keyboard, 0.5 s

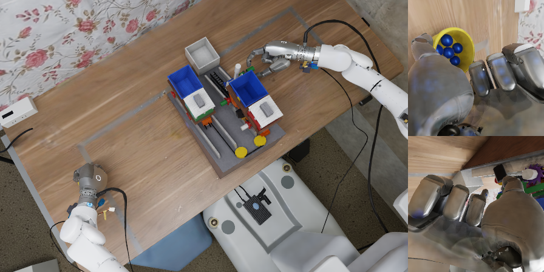R 180 1084 514, -63 67 -40, 54 0 -84, 35, tips -63 -139 237, -59 -183 237, -29 -143 139, -8 -143 134, 11 -149 126. L -408 1164 131, -70 70 12, 14 -3 99, 75, tips -74 126 221, -77 218 222, -33 153 124, -12 156 120, 8 161 112. Camera 1205, 0 97 24, 100 0 0

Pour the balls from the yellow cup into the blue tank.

R> z2 L> d1 r41 s1 x43
